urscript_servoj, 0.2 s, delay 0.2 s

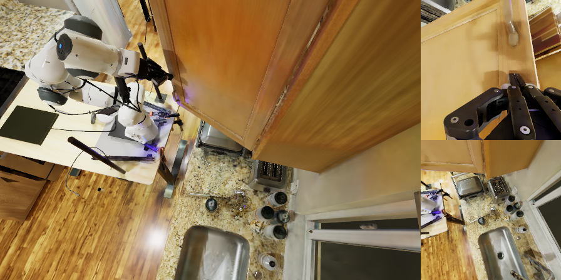R joints 9 -69 -17 -128 13 99 -39, 270 -17 726, 57 44 -69, -61 79 0, 0. Camera 542 -507 1355, -9 39 -92, 98 22 0
servoj([0.1566, -1.1972, -0.3042, -2.2401, 0.2203, 1.7212, -0.6775])
rq_move(255)

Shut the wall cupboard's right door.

servoj([0.1330, -1.1615, -0.1591, -2.3022, 0.2828, 1.8678, -0.5625])
